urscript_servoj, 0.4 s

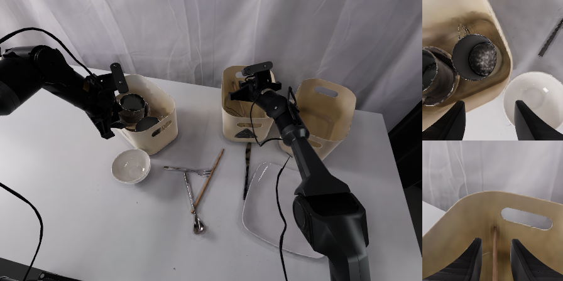R joints 11 149 -135 41 18 -43, 663 -28 156, 80 47 -37, 51 -86 0, 25. L joints -2 95 -84 -12 63 62, 399 265 214, 35 -14 -93, -80 -56 -22, 41. Camera 83 -45 641, 56 13 -82, 22 -98 0
servoj([0.1949, 2.6022, -2.3637, 0.7240, 0.3118, -0.7570]) # right
rq_move(192) # right
servoj([-0.0309, 1.6618, -1.4682, -0.2035, 1.0927, 1.0739]) # left
rq_move(149) # left

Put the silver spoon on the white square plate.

servoj([0.2057, 2.2484, -1.9229, 0.7682, 0.3272, -0.8116]) # right
rq_move(191) # right
rq_move(148) # left
